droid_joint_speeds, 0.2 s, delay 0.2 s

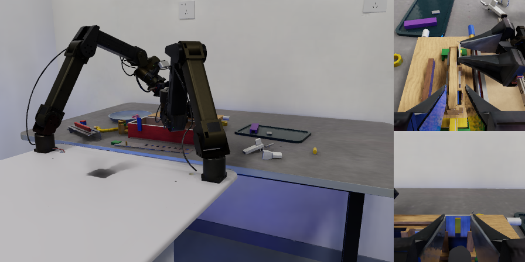R joints 50 123 46 81 50 -4, 404 -47 110, 100 -2 1, -2 -100 0, 27. L joints -16 122 100 -45 51 63, 421 37 135, -1 -82 -57, -100 1 0, 20. Camera -817 -631 371, 88 40 -26, 41 -91 -1

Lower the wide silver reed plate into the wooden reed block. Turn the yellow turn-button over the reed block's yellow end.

[-0.01, 0.02, 0.00, 0.02, -0.01, 0.00, 1.00, 0.00, 0.00, 0.00, 0.00, 0.00, 0.00, 0.76]
